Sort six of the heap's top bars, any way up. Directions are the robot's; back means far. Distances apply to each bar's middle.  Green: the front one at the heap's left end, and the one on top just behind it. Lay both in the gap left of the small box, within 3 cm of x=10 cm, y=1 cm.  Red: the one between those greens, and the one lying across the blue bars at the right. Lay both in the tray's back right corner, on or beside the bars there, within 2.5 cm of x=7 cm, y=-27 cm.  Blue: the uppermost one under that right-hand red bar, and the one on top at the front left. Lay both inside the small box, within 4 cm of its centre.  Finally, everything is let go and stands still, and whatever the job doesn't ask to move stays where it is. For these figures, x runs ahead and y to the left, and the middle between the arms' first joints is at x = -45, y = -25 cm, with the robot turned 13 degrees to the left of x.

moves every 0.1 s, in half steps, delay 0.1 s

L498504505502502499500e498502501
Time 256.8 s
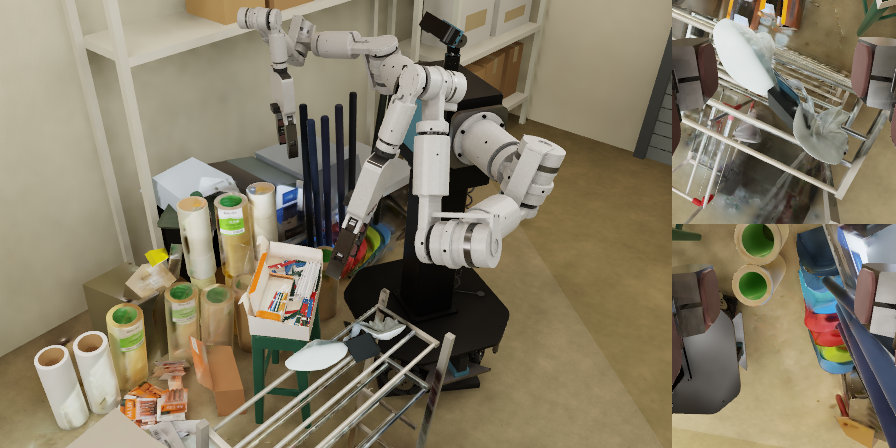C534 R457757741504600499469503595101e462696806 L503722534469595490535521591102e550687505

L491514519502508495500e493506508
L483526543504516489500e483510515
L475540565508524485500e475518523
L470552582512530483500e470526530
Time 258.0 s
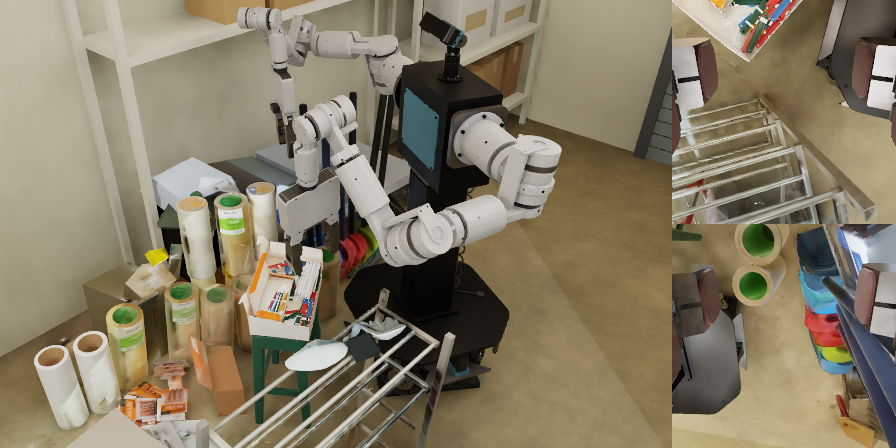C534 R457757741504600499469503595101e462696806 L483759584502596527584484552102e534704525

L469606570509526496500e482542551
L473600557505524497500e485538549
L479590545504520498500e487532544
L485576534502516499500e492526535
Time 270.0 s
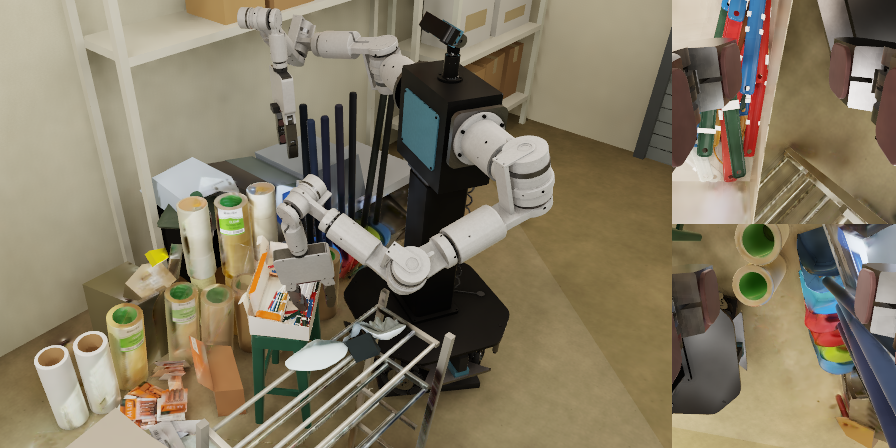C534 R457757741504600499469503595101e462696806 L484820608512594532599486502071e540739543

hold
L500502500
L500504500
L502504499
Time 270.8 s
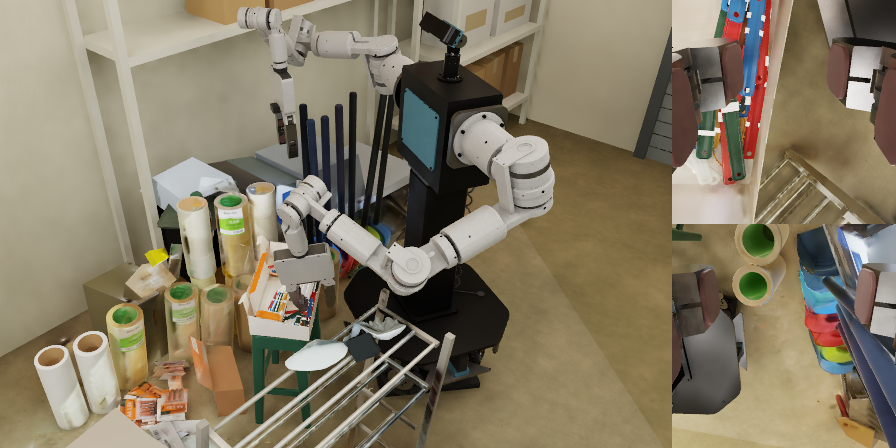C534 R457757741504600499469503595101e462696806 L484821608512594533599486502070e541740543

L502504499
L503504501
L503506501
L501506502
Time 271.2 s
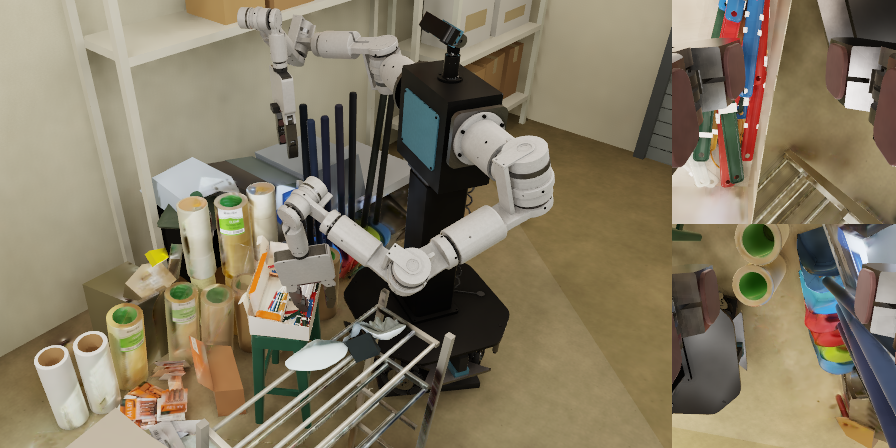C534 R457757741504600499469503595101e462696806 L484822609512594533599486502070e541740543

hold
L500504500
L500504500
L502504499
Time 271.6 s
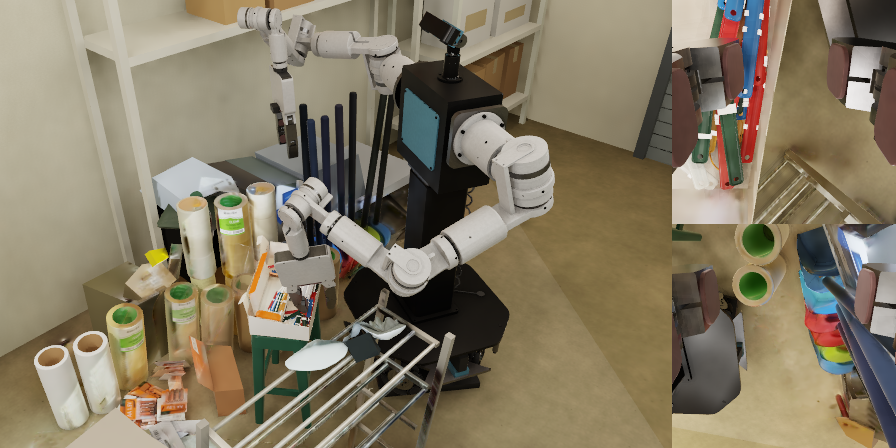C534 R457757741504600499469503595101e462696806 L484822609512594533599486502072e541741543

L500504500
L500506500e502508510
L500506500e502508510
L501504502
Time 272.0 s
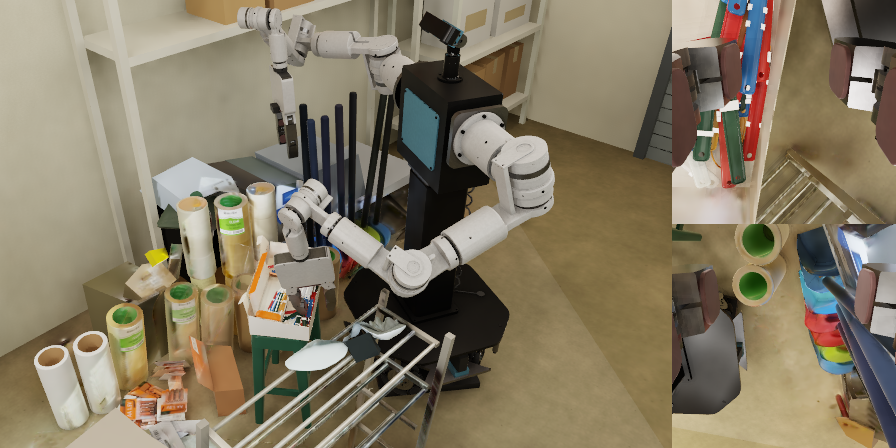C534 R457757741504600499469503595101e462696806 L484824608512594532599487503073e542741543

hold
L500504500
L500506500
L500504500
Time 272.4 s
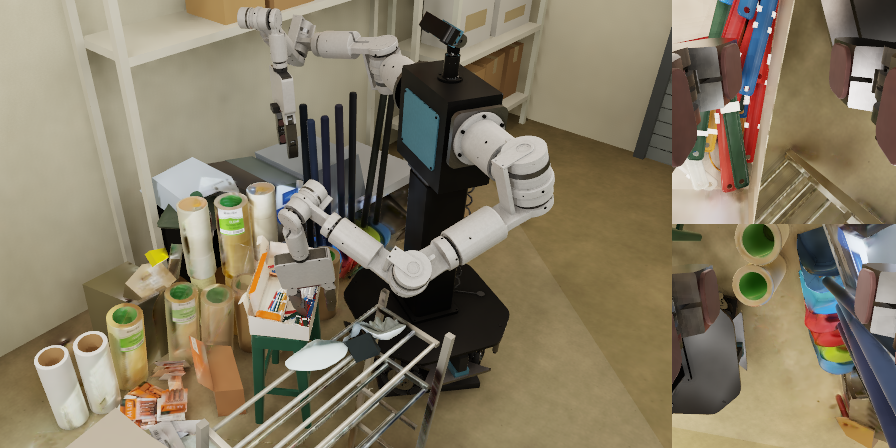C534 R457757741504600499469503595101e462696806 L484824608512594532599487503071e542742543

L500504500
L500506500
L500504500
L502504499
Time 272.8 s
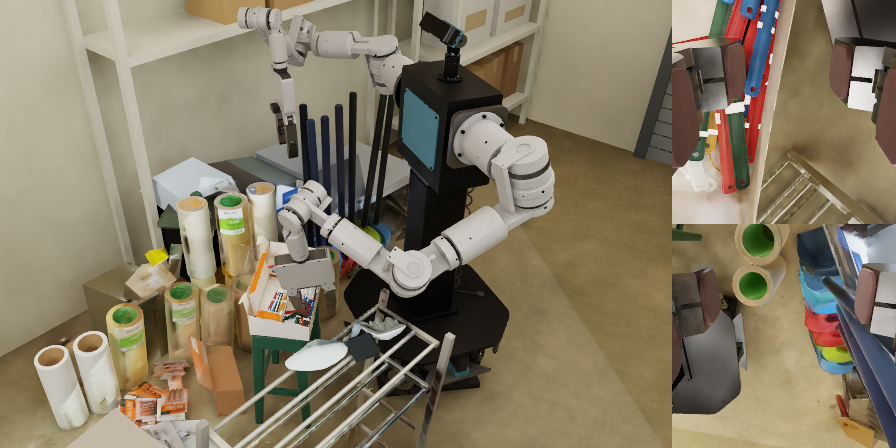C534 R457757741504600499469503595101e462696806 L484824608512594533599487503070e542742543

L500500500
L500500500
L500498500
L502494499
L502494499
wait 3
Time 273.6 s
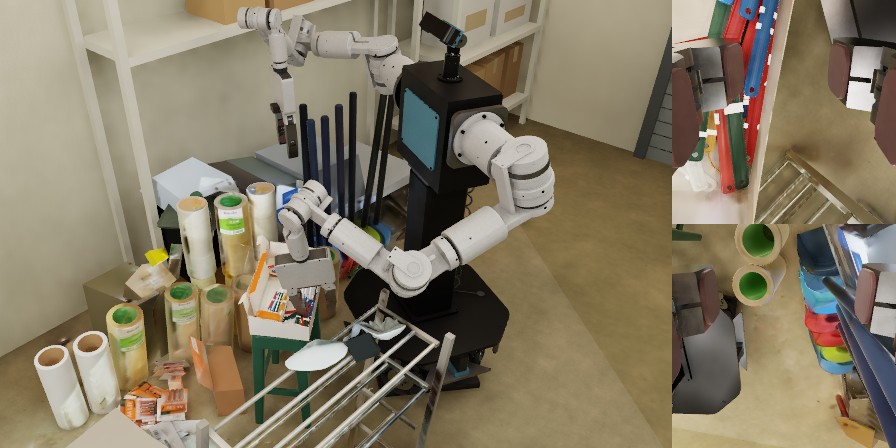C534 R457757741504600499469503595101e462696806 L484824608512594533599487502071e542742543

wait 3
L501500497
L502500495
L504500494
L504500494
L504500494
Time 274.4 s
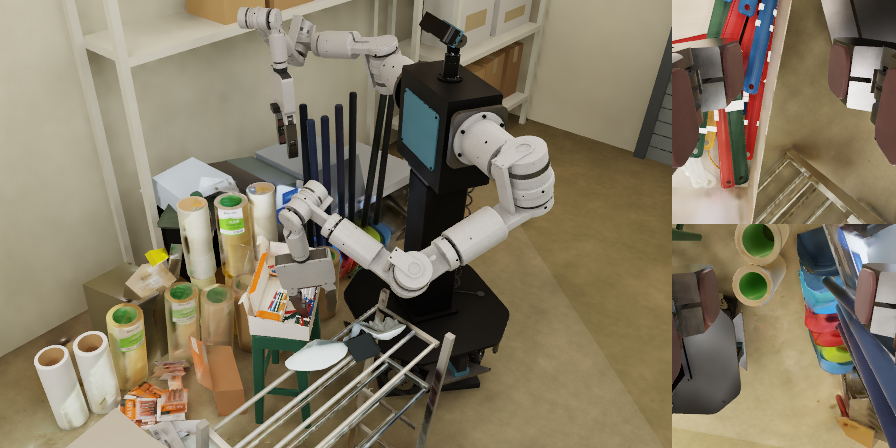C534 R457757741504600499469503595101e462696806 L484824607512594532599487502071e542742543

L502500495
L503500496
L503500496
L503500496
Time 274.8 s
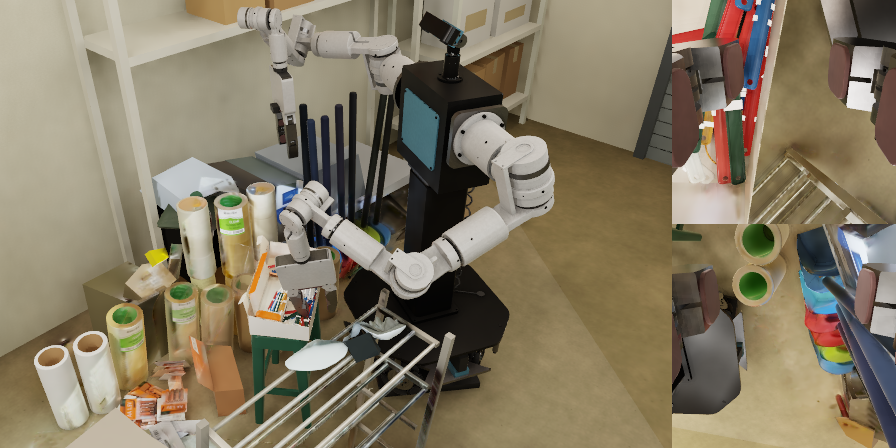C534 R457757741504600499469503595101e462696806 L485824606512594532599487502071e543742542

L502500495
L502500495
L502500495
L502500495
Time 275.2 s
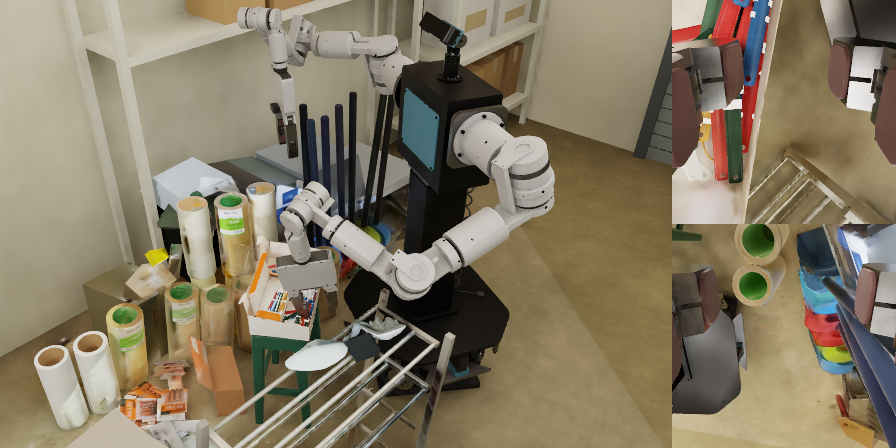C534 R457757741504600499469503595101e462696806 L485824606512594533599487502071e543743541

L500500496
L499500494
L500500496
hold
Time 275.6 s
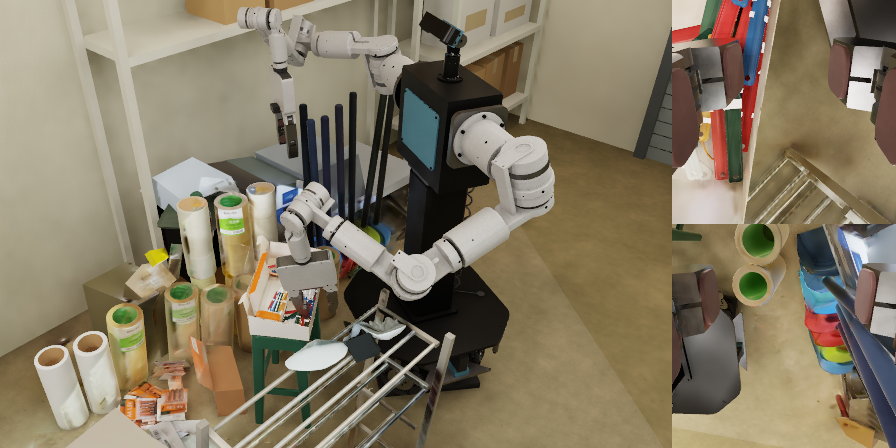C534 R457757741504600499469503595101e462696806 L486824606512594533599487501071e544743541

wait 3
L501496497
L500490496
L501488493
L501486493
L498484492
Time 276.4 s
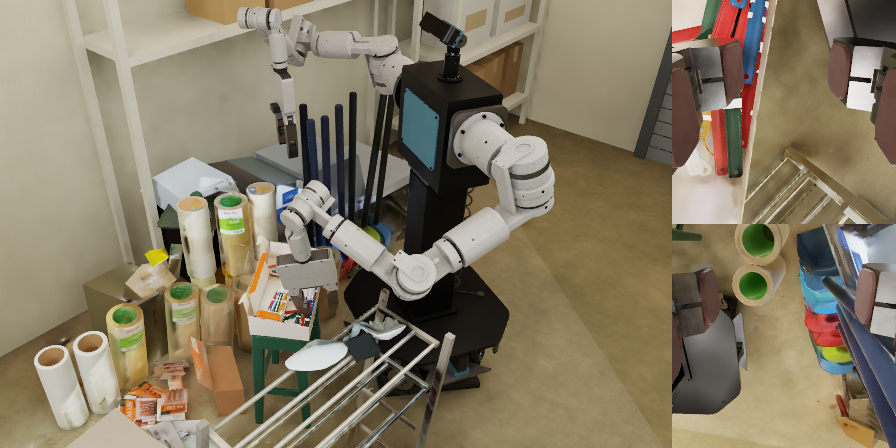C534 R457757741504600499469503595101e462696806 L486822605512594533599487501071e543742540

L498484492
L498484490
L499482487
L499482487
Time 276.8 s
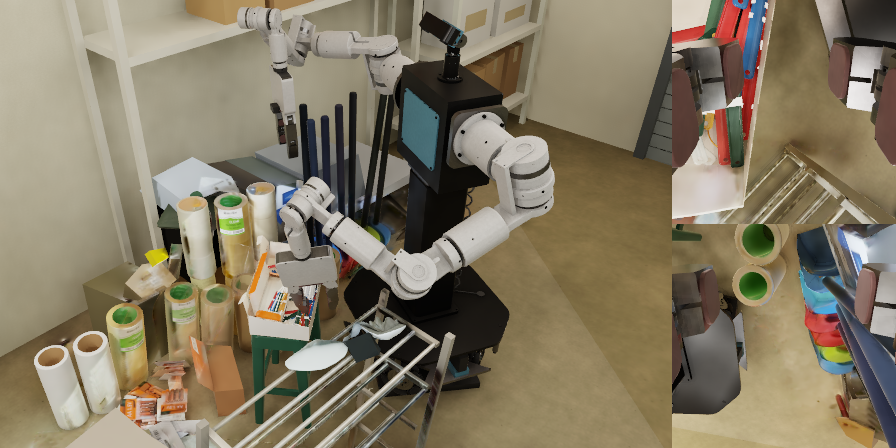C534 R457757741504600499469503595101e462696806 L486818604512593534599487501071e543741540

L498484486
L501490484496498500500
L501494484491500500500
L505496487479500499500
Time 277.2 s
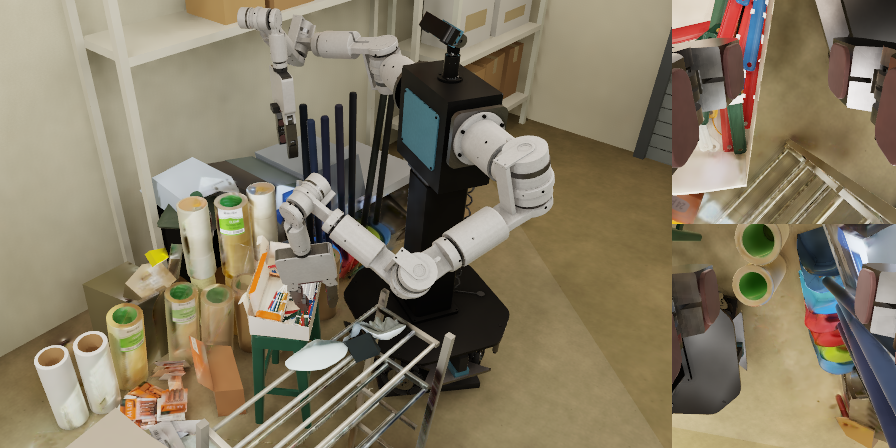C534 R457757741504600499469503595101e462696806 L485815602512594532599488500071e541739539

L507498486469502499500
L507498486469502499500
L507498486473500499500
L500500500500500500500
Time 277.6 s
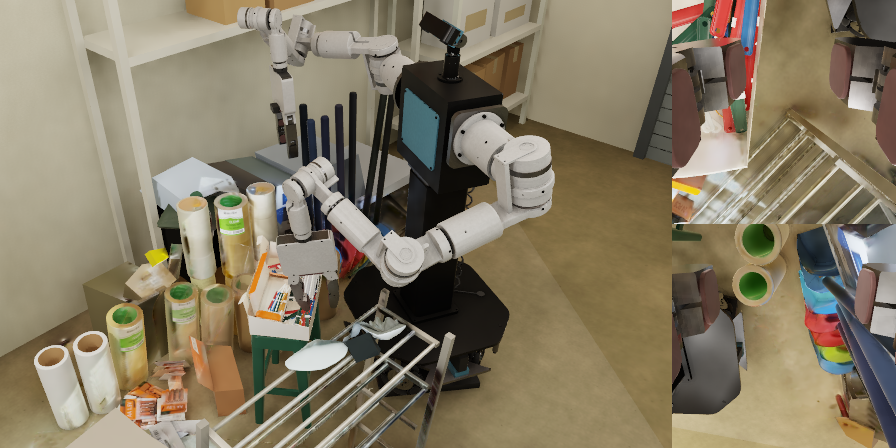C534 R457757741504600499469503595101e462696806 L486814601512598514599488499071e537735546

L500500500500500500500
L503494496493498499500
L501486511
L499490507
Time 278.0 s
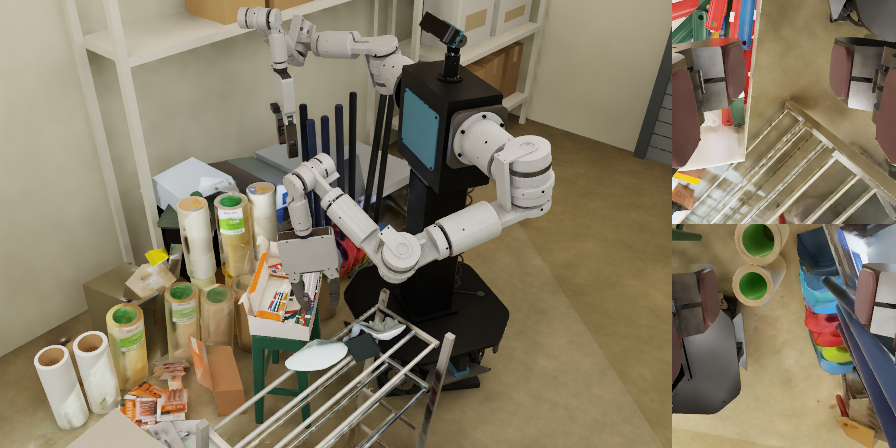C534 R457757741504600499469503595101e462696806 L487813600513599511599487500072e535734548

hold
hold
hold
hold
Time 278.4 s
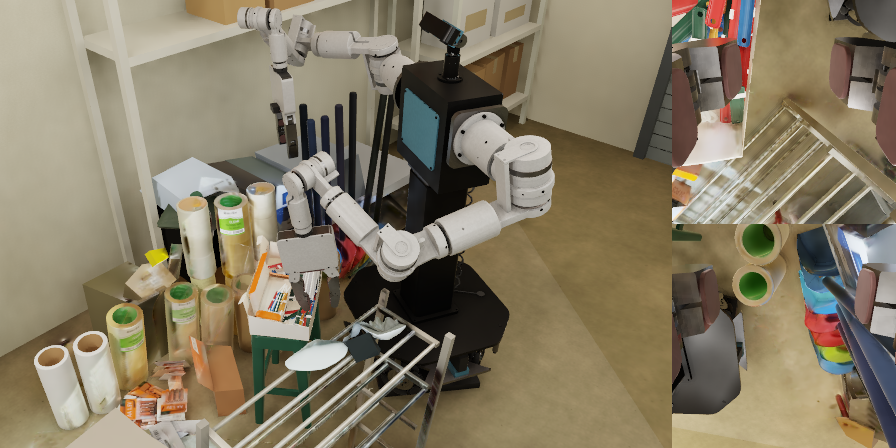C534 R457757741504600499469503595101e462696806 L487813600513599511599487501073e535733548

hold
hold
hold
hold
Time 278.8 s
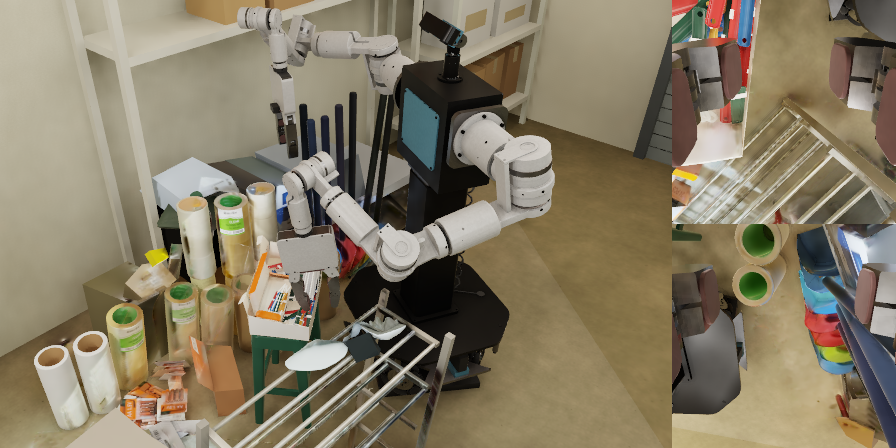C534 R457757741504600499469503595101e462696806 L487813600513599511599487501071e535733548

hold
hold
hold
hold
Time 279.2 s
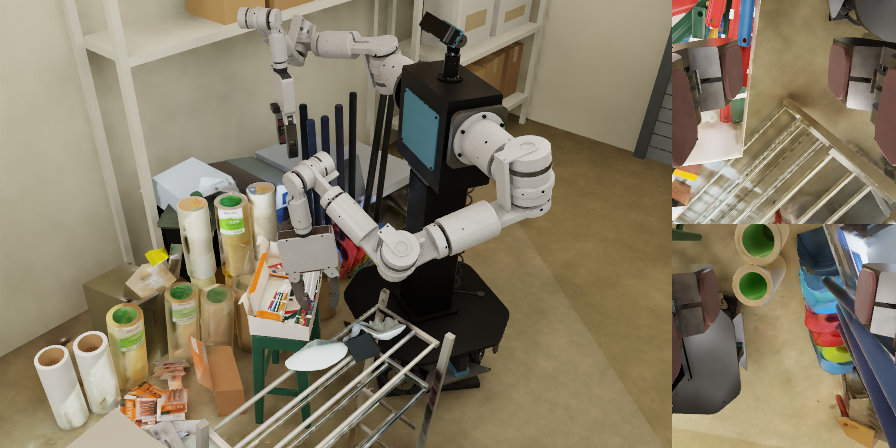C534 R457757741504600499469503595101e462696806 L487813600513599511599487501070e535733548

hold
hold
hold
hold
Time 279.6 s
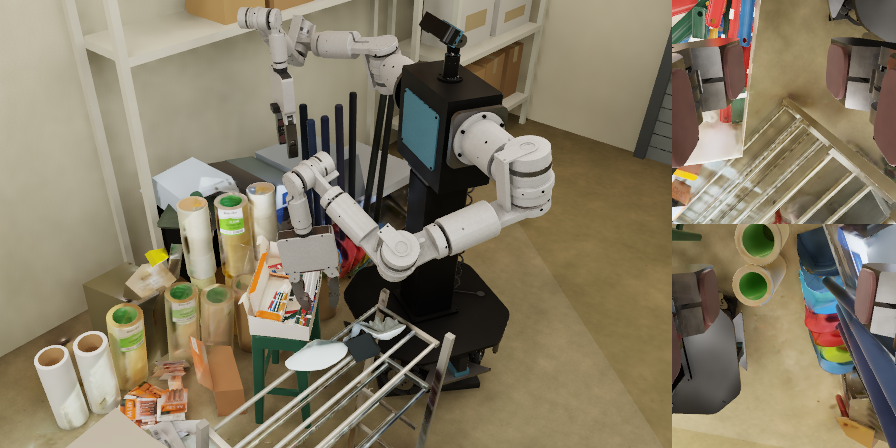C534 R457757741504600499469503595101e462696806 L487813600513599511599487501070e535733548

hold
hold
hold
hold
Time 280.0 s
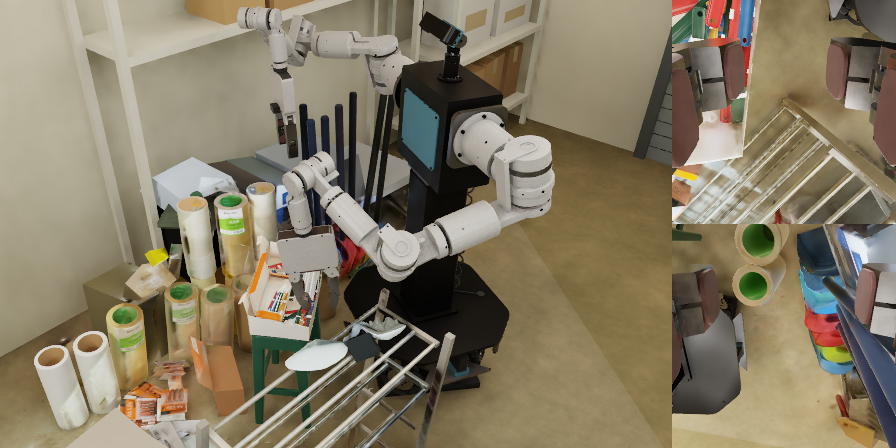C534 R457757741504600499469503595101e462696806 L487813600513599511599487501071e535733548

hold
hold
hold
hold
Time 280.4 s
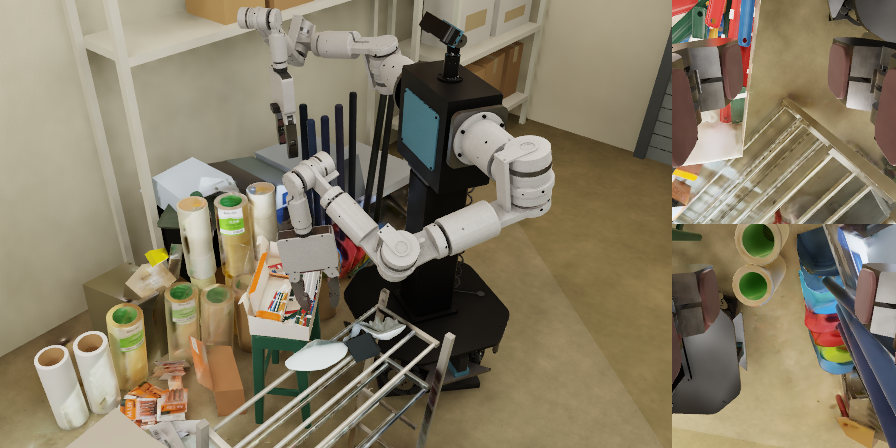C534 R457757741504600499469503595101e462696806 L487813600513599511599487501072e535733548

hold
hold
hold
hold
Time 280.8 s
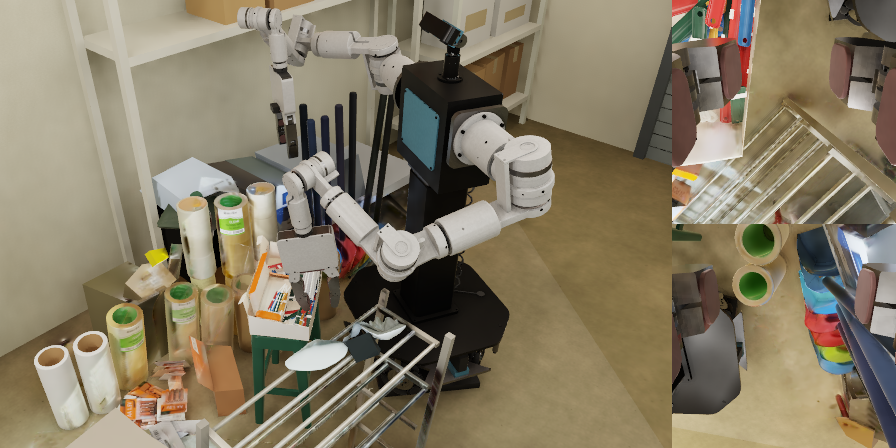C534 R457757741504600499469503595101e462696806 L487813600513599511599487501073e535733548

hold
hold
hold
hold
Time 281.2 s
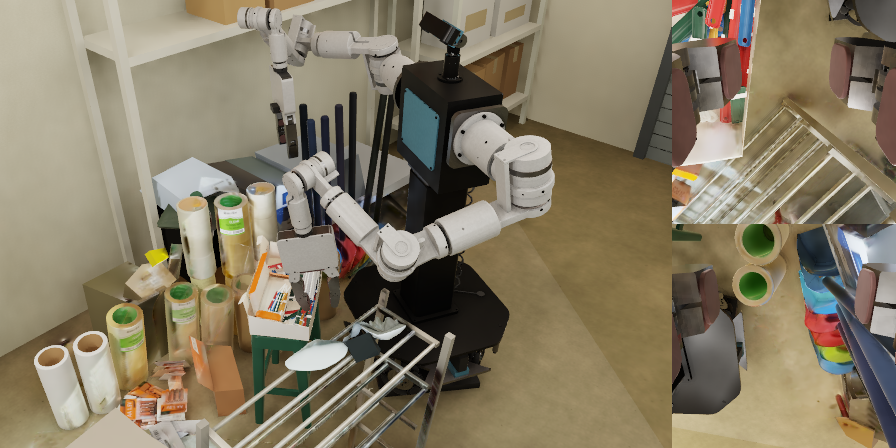C534 R457757741504600499469503595101e462696806 L487813600513599511599487501072e535733548

hold
hold
hold
hold
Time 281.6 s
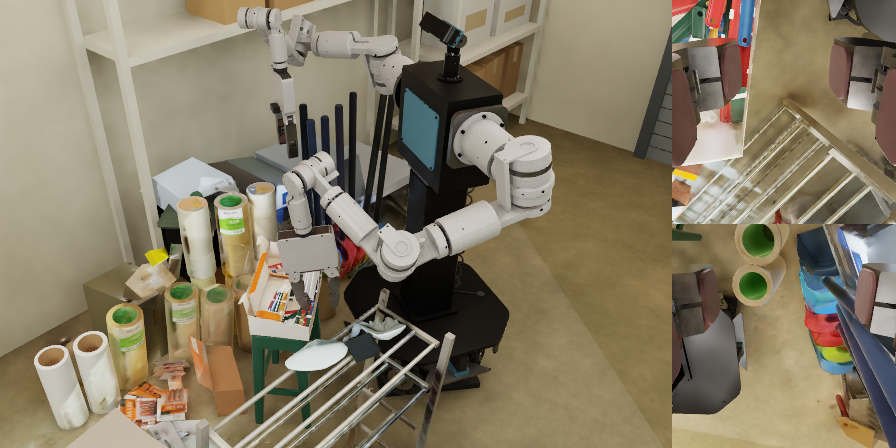C534 R457757741504600499469503595101e462696806 L487813600513599511599487501070e535733548

hold
hold
hold
hold
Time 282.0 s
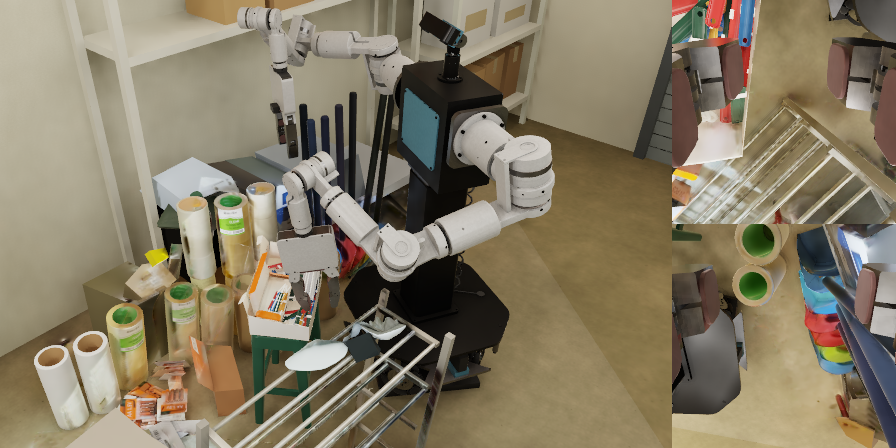C534 R457757741504600499469503595101e462696806 L487813600513599511599487501070e535733548

hold
hold
hold
hold
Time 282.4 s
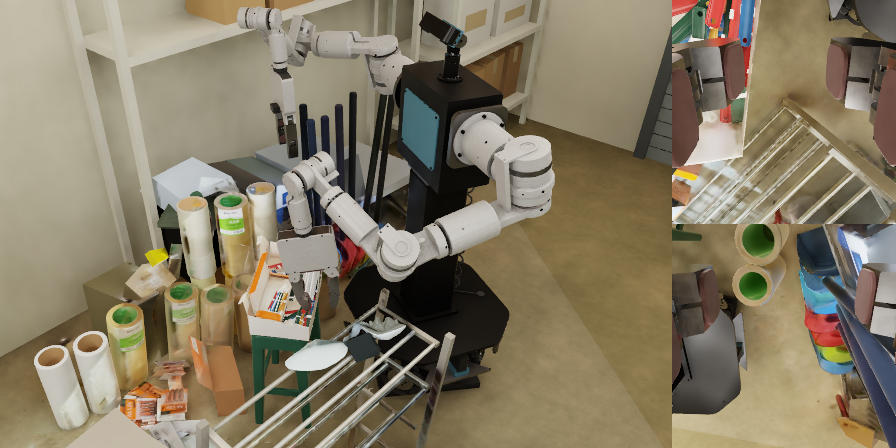C534 R457757741504600499469503595101e462696806 L487813600513599511599487501070e535733548

hold
hold
hold
hold
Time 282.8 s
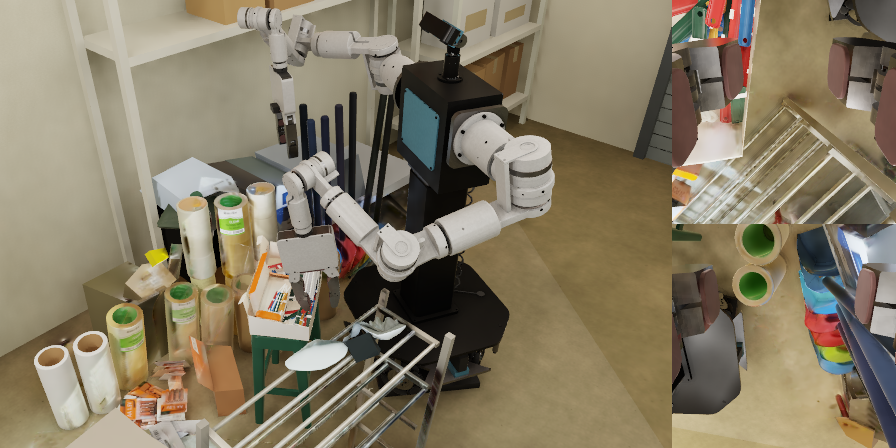C534 R457757741504600499469503595101e462696806 L487813600513599511599487501072e535733548

hold
hold
L500500500500500500505
hold
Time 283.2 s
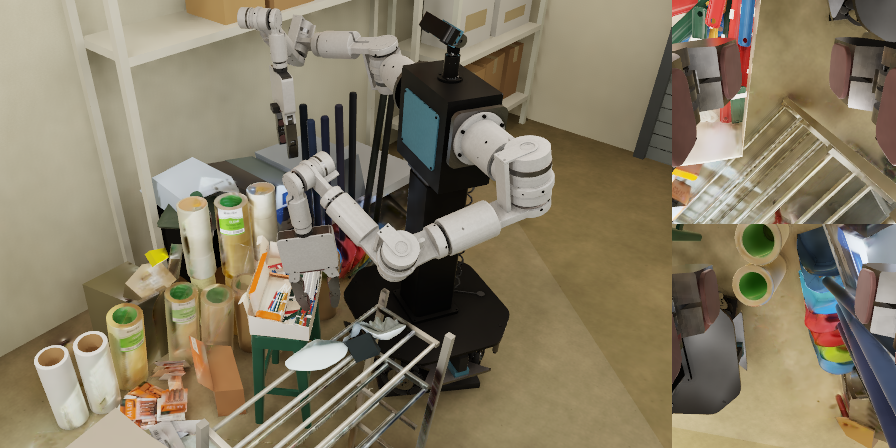C534 R457757741504600499469503595101e462696806 L487813600513599511599487501073e535733548

hold
hold
hold
hold
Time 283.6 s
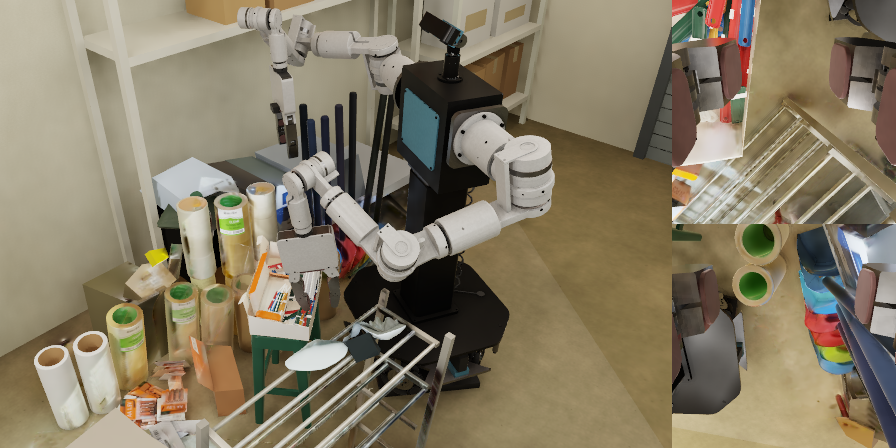C534 R457757741504600499469503595101e462696806 L487813600513599511599487501071e535733548

hold
hold
hold
hold
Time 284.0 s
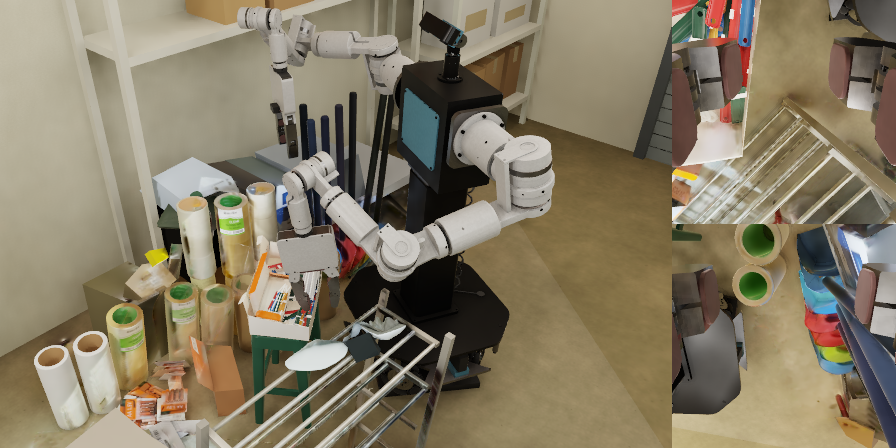C534 R457757741504600499469503595101e462696806 L487813600513599511599487501070e535733548

hold
hold
hold
hold
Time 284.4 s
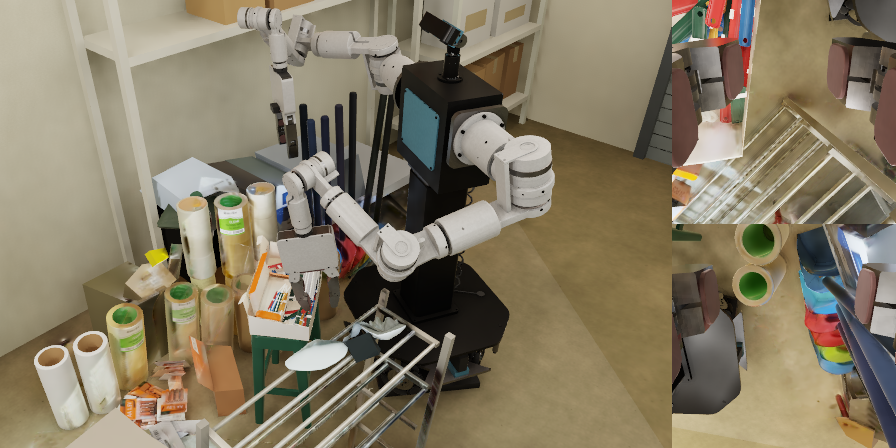C534 R457757741504600499469503595101e462696806 L487813600513599511599487501070e535733548

hold
hold
hold
hold
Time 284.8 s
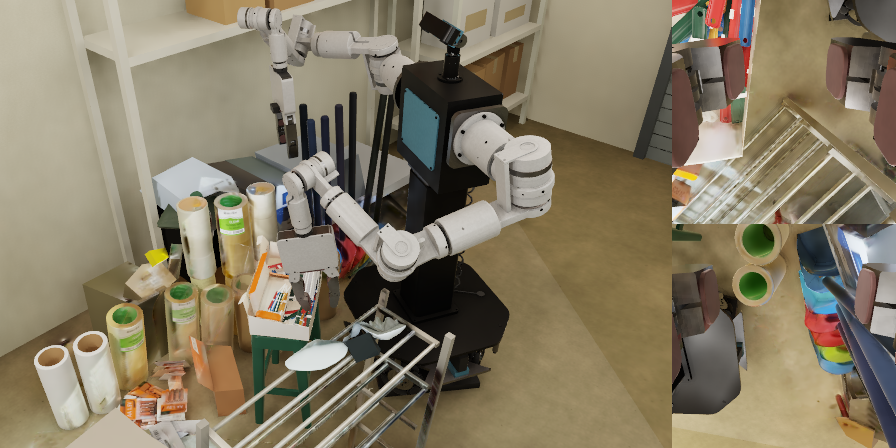C534 R457757741504600499469503595101e462696806 L487813600513599511599487501070e535733548

hold
L504502500487502500500
L506504499473504499500
L507504501470506501500
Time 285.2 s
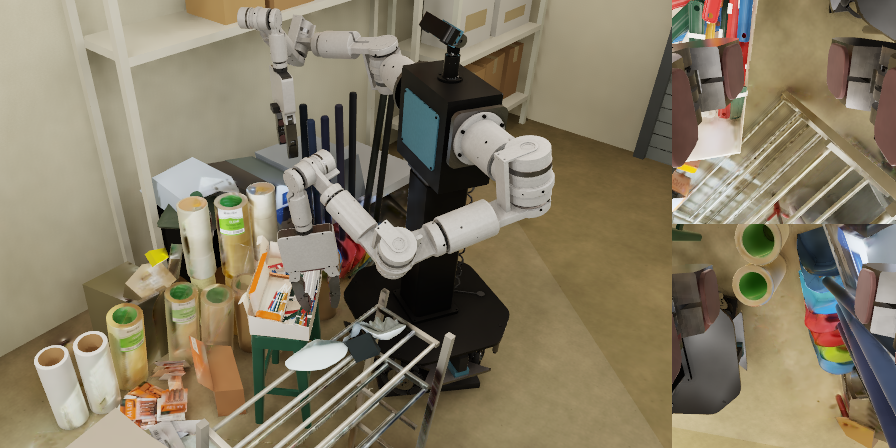C534 R457757741504600499469503595101e462696806 L488813600513599504599487501071e533733552

L506502499471506500500e487498577
L506500495485502501500e497510550
L507500497
L504500494
